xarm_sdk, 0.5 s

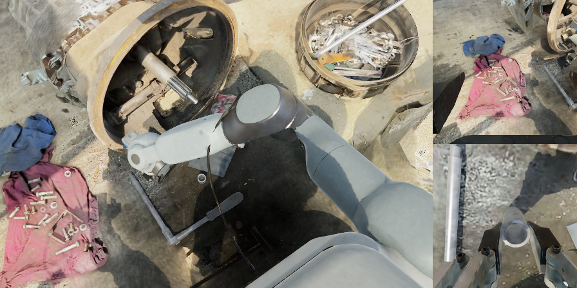R 462 36 68, 3 1 -100, 21 -98 0, 27. L 302 446 541, 74 -32 -59, -39 -92 1, 101. Camera 154 35 1343, 22 -15 -96, -56 -83 0
right.set_servo_cartesian([462.3, 36.0, 67.9, 179.9, -1.9, 11.8])
right.set_gripper_position(225)
left.set_servo_cartesian([301.8, 446.3, 541.3, 179.1, -54.2, -22.5])
left.set_gripper_position(850)

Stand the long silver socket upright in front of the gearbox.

right.set_servo_cartesian([462.6, 34.3, 64.2, 179.8, -2.2, 11.9])
right.set_gripper_position(438)
